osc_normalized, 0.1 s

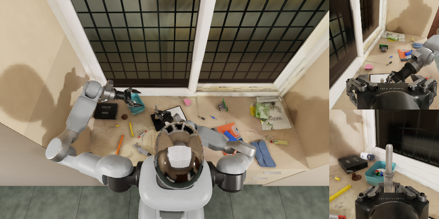R 520 110 130, 62 71 -34, 75 -66 0, 21. L 490 185 344, 15 -85 -51, -97 -22 8, 102. Camera -151 26 1309, 50 2 -86, 0 -100 -2

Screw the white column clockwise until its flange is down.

[0.001, -0.002, -0.001, -0.006, -0.001, -0.119, 0.65, 0.000, 0.000, 0.000, 0.000, 0.000, 0.000, -1.00]
